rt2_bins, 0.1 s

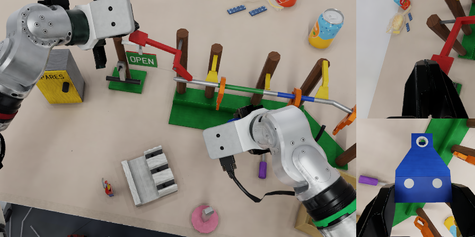R 343 -122 139, 37 20 -90, 77 47 43, 52. L 431 100 266, 67 -52 -53, -73 -33 -60, 0. Camera 75 -59 662, 45 10 -89, 22 -97 0

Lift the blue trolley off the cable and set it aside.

0 126 128 123 136 135 119 128 128 128 128 128 128 128 255
